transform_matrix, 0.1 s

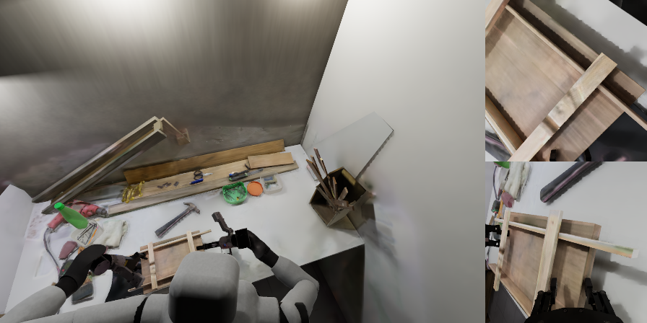R 307 111 80, 3 78 -62, 45 -57 -69, 40. L 223 391 77, 22 -30 -93, -85 41 -33, 40. Camera -47 -69 1232, 62 0 -79, 3 -100 3
right matrix: 0.892 0.451 0.032 0.307 0.259 -0.569 0.781 0.111 0.370 -0.688 -0.624 0.080; gripper: 0.040
left matrix: -0.484 -0.847 0.221 0.223 -0.860 0.413 -0.299 0.391 0.162 -0.335 -0.928 0.077; gripper: 0.040

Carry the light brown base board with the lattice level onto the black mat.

right matrix: 0.882 0.471 -0.029 0.284 0.296 -0.506 0.810 0.159 0.367 -0.723 -0.585 0.095; gripper: 0.037
left matrix: -0.477 -0.845 0.240 0.214 -0.858 0.390 -0.333 0.404 0.188 -0.365 -0.912 0.081; gripper: 0.037
